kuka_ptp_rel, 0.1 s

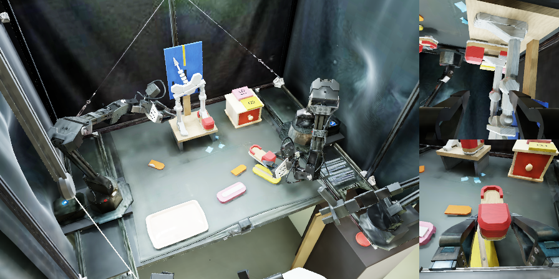R joints 59 23 33 -46 93 154, -97 -226 81, 89 31 -33, 33 -94 2, 50. L joints 49 -14 40 -77 40 90, 201 112 213, 3 -88 -47, 99 11 -13, 49. Camera -826 349 1153, 63 -26 -73, -38 -92 0

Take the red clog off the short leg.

R: PTP_REL {A1 3.22, A2 -0.62, A3 2.20, A4 1.51, A5 -0.46, A6 1.76}
R: GRIP(29.8)
L: PTP_REL {A1 -2.39, A2 -1.15, A3 -0.76, A4 5.71, A5 -2.12, A6 -8.35}
L: GRIP(49.4)
